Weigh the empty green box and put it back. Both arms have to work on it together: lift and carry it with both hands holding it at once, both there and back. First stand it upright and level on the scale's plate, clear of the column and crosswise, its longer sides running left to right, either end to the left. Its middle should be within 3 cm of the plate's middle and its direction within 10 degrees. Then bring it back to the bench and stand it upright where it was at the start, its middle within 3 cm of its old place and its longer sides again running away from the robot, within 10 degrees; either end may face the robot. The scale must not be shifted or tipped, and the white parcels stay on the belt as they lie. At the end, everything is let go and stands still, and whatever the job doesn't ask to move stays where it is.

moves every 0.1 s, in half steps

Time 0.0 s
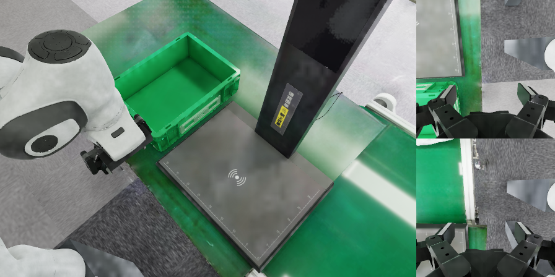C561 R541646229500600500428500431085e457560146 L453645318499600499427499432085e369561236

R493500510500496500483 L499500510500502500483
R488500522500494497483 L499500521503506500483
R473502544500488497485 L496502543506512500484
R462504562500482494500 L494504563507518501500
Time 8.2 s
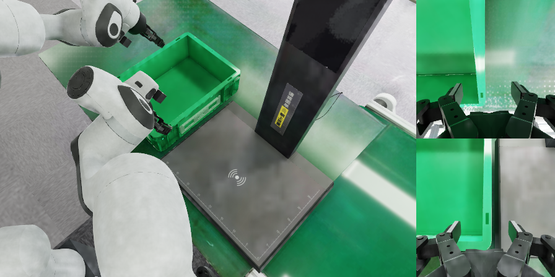C561 R465679364530591530571500429068e485588238 L453678451535587535429500571068e389588328

R520540510 L531540520
R518548516499502501493 L534546526500502500493e501556534
R512546519500502503493 L528544526501500501493e499558534
R508540521503500503494 L525540526501500499494
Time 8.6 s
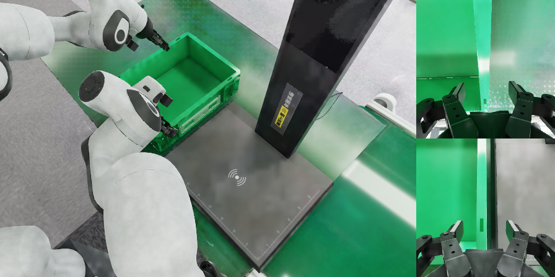C561 R468685365531591528570498428061e485591240 L457685453534587534430500571061e389594332

R508534521 L521534525
R502526518 L515526519
R502520515504500504488 L513520515501502499488
R499516516503500503488 L516516512501502501488e489534515
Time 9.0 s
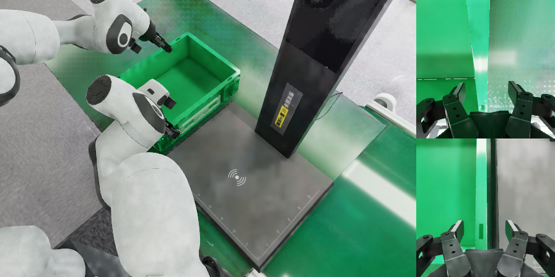C561 R470690366531591528570498428054e486594242 L458689456535587534430500571055e389600334

R501516514503500503489 L519514509501502501489e489536515
R501516514 L519514509
R501520514 L516518509
R499514513 L512516508
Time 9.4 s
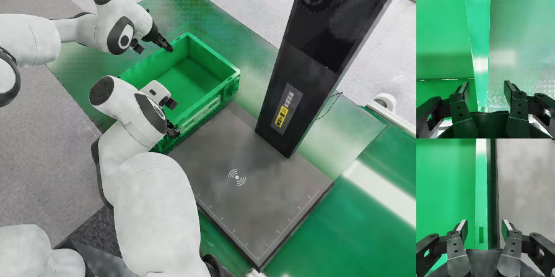C561 R471692367532591527569497428049e485596243 L459691457535587535430500571049e388604336

R498510511 L511512502
R496504510504498504500 L513506501
R496500510504498504500 L513502498
R498500509503498503460 L513500498500502500460
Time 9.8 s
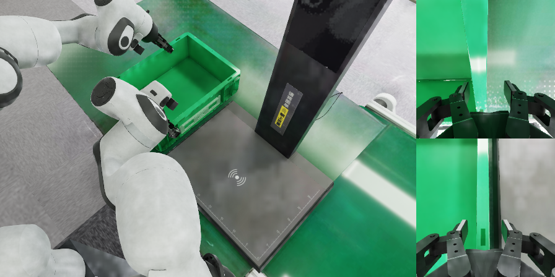C561 R471693368531591528569498428048e485597243 L459692458535587535429500571049e387605336

R497500506503498503460 L513500498500502500460
R499502504503498503460 L513502498500502500460
R497502503503500503469 L510502498500502500467
R501504499501500501484 L500504506503500500483
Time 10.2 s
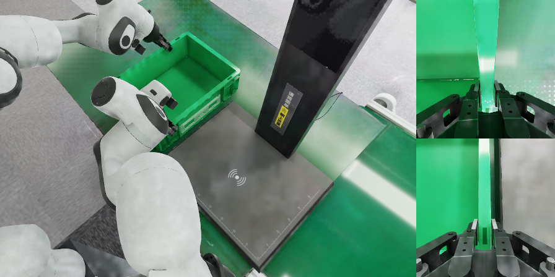C561 R470692369530591529570500428017e486597243 L460691457536587534430501571017e388605336

R501502499500500500483 L500504506503500500484
R501502499500500500483 L500504506503500500484
L500504506
L500504506
L500504506
L500504506
L500504506
L500504506
L500504506
L500504506
L500504506
L500504506
L500504506
L500504506
L500504506
R500488500 L500488503
R500472500 L500474500500500500490
R500444500 L500446500
R500418500 L500420500
R504394493 L498394493e481454477
R505374483499498501490 L499376483499498501490e476438470
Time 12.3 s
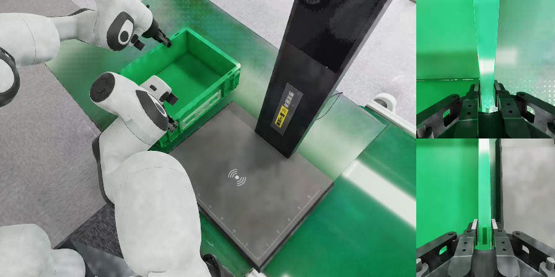C561 R471687371531590531571500429017e486596243 L460686458537586535429502570017e387603336

R515372463499494501490 L496376461499494501490
R523378445497490503490 L495386441499490504490
R538402423496486504490 L492406417497486506490
R544420408495482506490 L491426397496482507490
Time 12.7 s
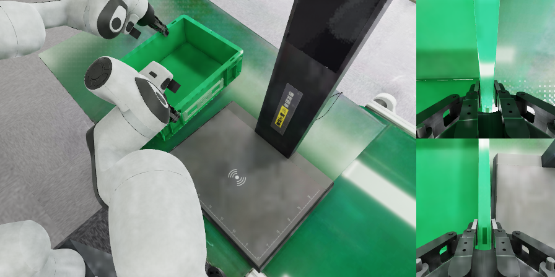C561 R475674369530589533574499433017e488587237 L459672456536586537425503566017e384596332

R551442397496478504490 L488446383497480506490
R555458393496476504490 L486460376499478507490
R555472390496476504490 L482472369499476507490
R553478389496474504490 L480480365499476507490
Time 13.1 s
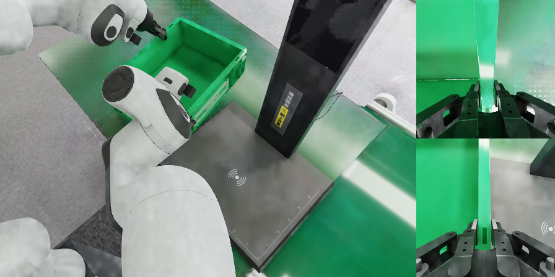C561 R485669359526590535582499442017e494577228 L459669444532586539418504558017e383584324

R554482392496474504490 L477480365500474508490
R552482396496474504490 L476480367500472508490
R551482400499474504490 L476478367502472510490
R551482403499472504490 L476476369502472510490
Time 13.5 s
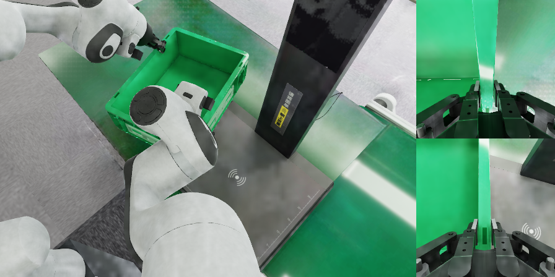C561 R495669349521590538588499453017e498570219 L458669430527587542412505547017e386573314

R551484409499472504490 L476476369502472510490
R550482413499472501490 L476478372503470508490
R549482417500472500490 L476478372503470508490
R548484422500472500490 L476478375505470510490
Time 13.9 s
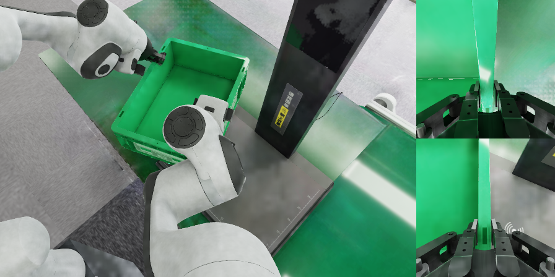C561 R505669340515591539594500466017e501565211 L457669415522587544406506534017e391564303

R548484424500472500490 L478478376505470510490
R549484429500472500490 L481478376505470510490
R550484434501472499490 L482476378505470510490
R548484439501472499490 L482476380506470508490
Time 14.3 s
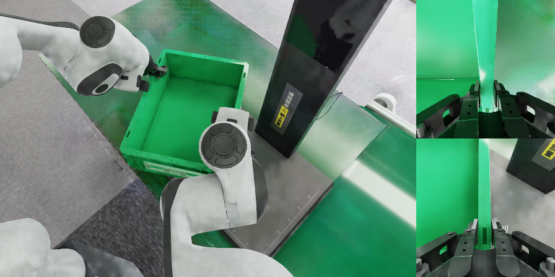C561 R514669333508591540598501479017e504563205 L457669401514588545402505521017e398558290

R547484443501472499490 L484478382506470508490
R547484446503470497490 L484478382506470508490
R549484450503470497490 L487478382506468508490
R549484453503470497490 L488480383506468508490
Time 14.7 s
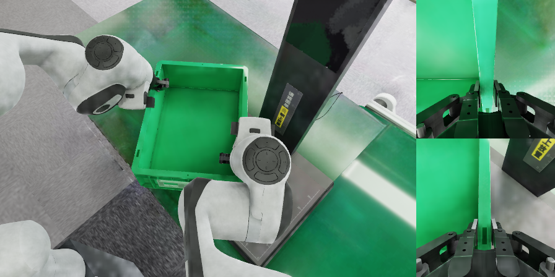C561 R524668327502591541600501494017e508562200 L458669387508588546400505507017e405555276

R548486457503470497490 L488480383506468508490
R545490463501470499490 L487482384506466508490
R541492470501470499490 L485482386506466511490
R539496476501468501490 L484482390506464511490e528512349
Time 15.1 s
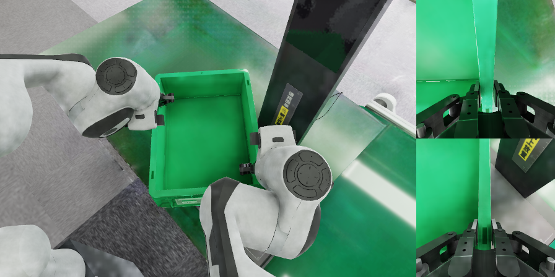C561 R535667322499591542600498507017e512562195 L461669372502589546400505493017e410554262

R538498486500468503490 L484480393507464510490e521516353
R538496491500466506490 L486478394507464510490
R540494501500464506490 L490476398509464508490
R537492507502462507490 L493474401509462508490
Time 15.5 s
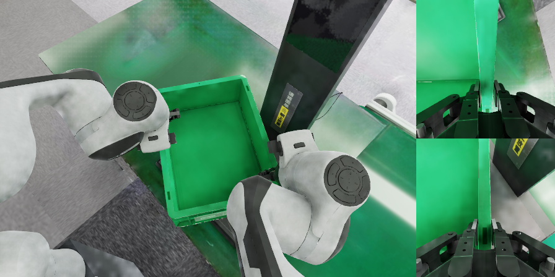C561 R544668320493591540598498522017e519564193 L464669358493589544403504478017e412555249

R539490514503462506490 L497474405509462508490
R539490517503462506490 L502476407509462508490
R541490524503460506490 L506476408509462508490
R541488529502460504490 L512478410509460508490
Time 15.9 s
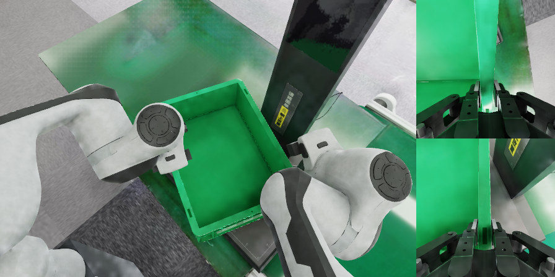C561 R554668320486591538593499538017e528570192 L468669344485589543408502462017e413557239

R546488539502458504490 L521478416507460507490
R547488546502458504490 L526480421507460507490
R546496559502458504490 L532486429506458505490
R545502566502458504490 L537494436506458505490e528514482
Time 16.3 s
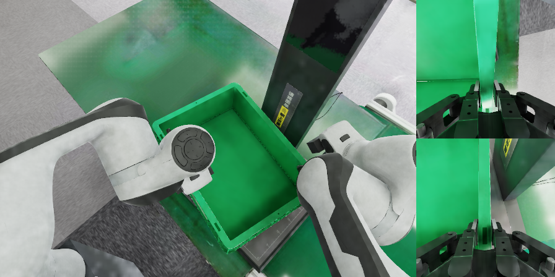C561 R564669324478591535584499554017e537579195 L476669332476588540416502446017e414559234

R538510571503462503490 L536504452506462505490e535510500
R533516571503466503490 L535512465503466506490
R525522561503472503490 L529522480499472504490
R519524553501478501490 L524528489497478503490
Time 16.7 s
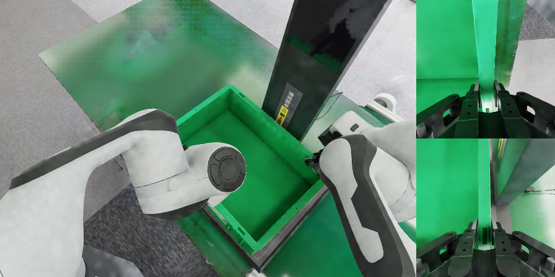C561 R570673331472591531575500566017e543590203 L482671326469587539425503434017e419560235

R509524541501484501490 L515532495496484502490
R504522531501490501490 L507532498497488503490
R497516521503492500490 L500530503497492503490
R495512517503494500490 L497528503500494503490
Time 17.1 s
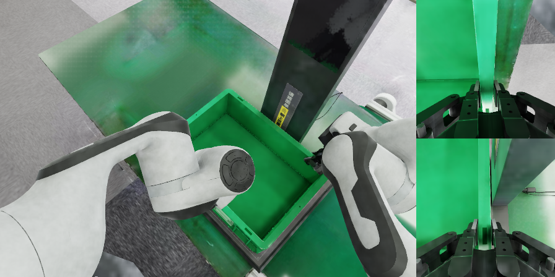C561 R572679334470591529572501569017e545597207 L484676324467587536428502431017e423560239

R494506516 L496524504
R492500514 L495522506
R491496516 L492520509
R491494516 L492518509
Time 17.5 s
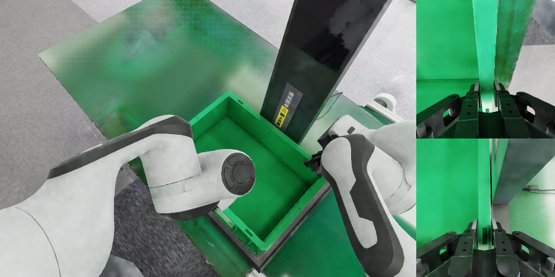C561 R572682334470591529572502570017e546598208 L484679324467587536428501430017e425561240

R488494516 L491518510
R488494516 L489520509
R488494516 L489520509
R486496515 L489520509
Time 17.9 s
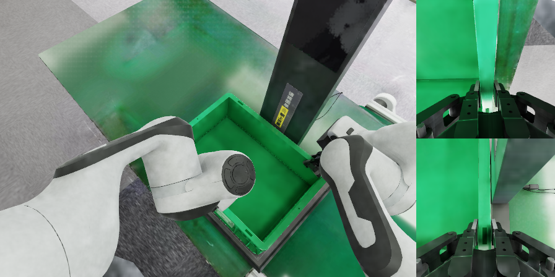C561 R572683334470591529572501570017e546599208 L484681325467587536428501430017e426561240

R488500516 L489520506
R488502516 L490520505
R489502515 L490518505
R489502515 L490518505
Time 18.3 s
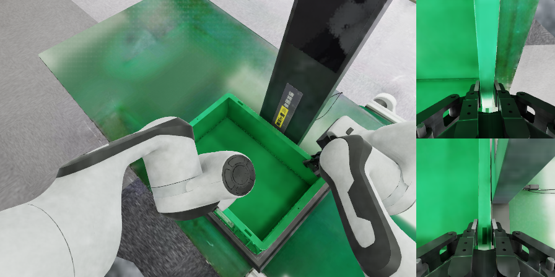C561 R572683334470591529572501570017e546599208 L484682325467587536428501430017e427561241

R489502515 L490518505
R489502515 L490518505
R489502515 L490516505
R489502515 L490516505
R489502515 L490516505
R489502515 L490516505
R489502515506498500540 L490516505500498500540
R489502515506498500540 L490516505500498500540
R489502515506498500540 L490518505500498500540
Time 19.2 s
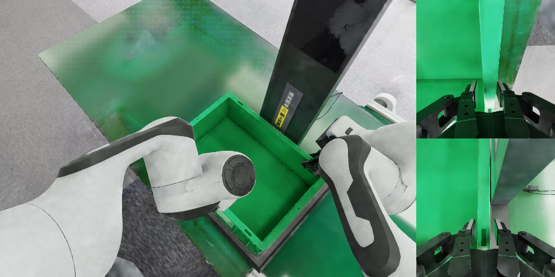C561 R572684335470591529571501570034e546599208 L486681325469588537428503431034e427561241

R491500510503498500529 L482518502500496503530
R493496505501500499517 L473520500497494506517
R497492503 L467520500499494507505
R499490501 L466520499499494507500
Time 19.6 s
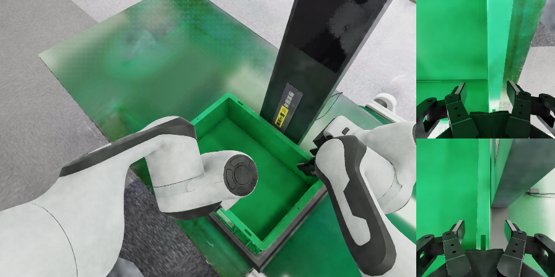C561 R571685336470591530571500571057e546600209 L487681325470588537427504431057e428562241

R499492499 L466520499499494507500
R499492499 L466520499499494507500
R499492499 L466520499499494507500
R499492499 L466520499499494507500
R499492499 L466520499499494507500
R499492499 L466520499499494507500
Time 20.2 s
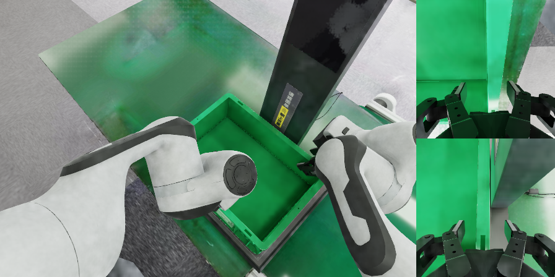C561 R571685336470591530571500571057e546600209 L486682326469588537428503431057e428562241

R499492499 L470516497497496506500
R497492497 L480510498
R498492496 L489504498
R498492496 L491502498
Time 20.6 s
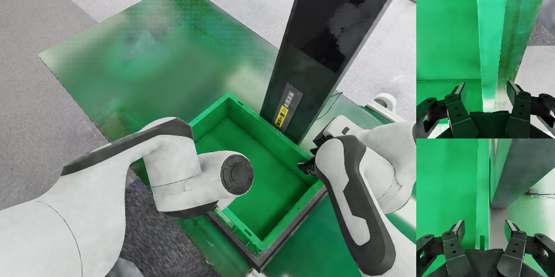C561 R571684336470591530571499571057e546600209 L484684326467587536429502430057e428562242

R498492496 L491502498
R498492496 L493502496
R498492496 L493502496
R498492496 L493502496
R498492496 L493502496
R498492496 L493502496
R498494496 L493502496
R497496494 L493502496
R497500494 L494502497
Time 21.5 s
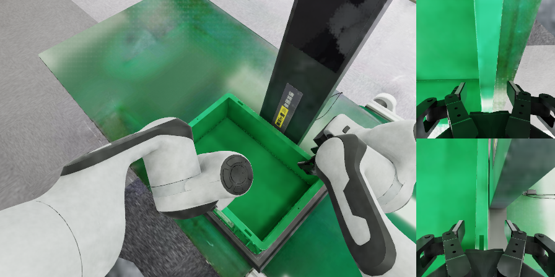C561 R571683336471591531571499571057e545599209 L483684326466587536429501430057e428562242

R497502494
R497502494
R498502496
R498502496
R498502496
R498502496
R498502496
R498502496
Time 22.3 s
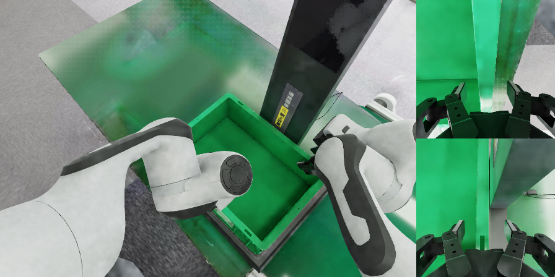C561 R571683336471591531571499570057e545599209 L483684325466587535429501429057e428562242

R498502496
R500502494
R501500496
R501500496
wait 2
R500498497499500501485 L500492500501500501486
R500498497499502501485 L499486499500502503486
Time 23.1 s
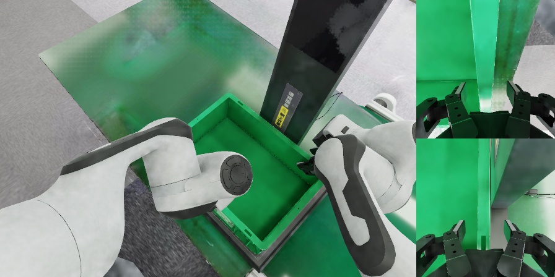C561 R571684336471591530571500570049e545599209 L483684325466587535429501430050e428561242

R500498497499502501487 L499486499500502503487
R500498497 L500488500
L503492503
L503496503
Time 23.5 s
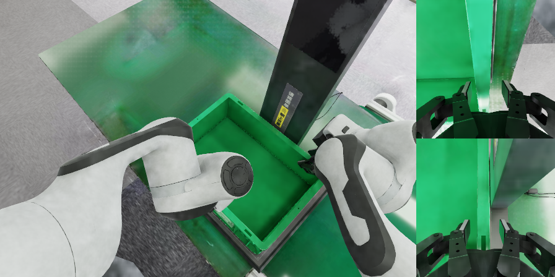C561 R571684336471591530572500570043e545599209 L482683325465587535429500430043e427561241

L503496503
R500498497500498500460 L503496503500500500460
R500498497500498500460 L503496503500500500460
R499498499500498500460 L503496503500500500460
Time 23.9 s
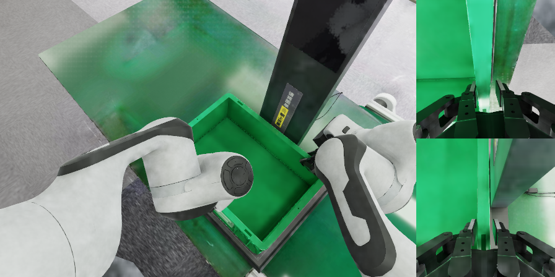C561 R571683335471591530572500570021e545599209 L483683325465587536429500430022e427561241

R499500499500498500475 L503496503500500500474
R503500503501500501484 L499498501499500501484
R502500504501500501484 L499498501499500501484
R502500504501500501484 L499498501499500501484
R502500504
R502500504
R502500504
R502500504
R502500504
R502500504
R502500504
R502500504
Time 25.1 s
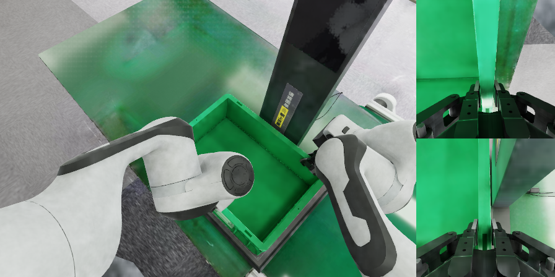C561 R570683335470591529572501570017e545599208 L483682325466587536429500430017e427561241

R502498504
R502498504
R502498504
R503498506
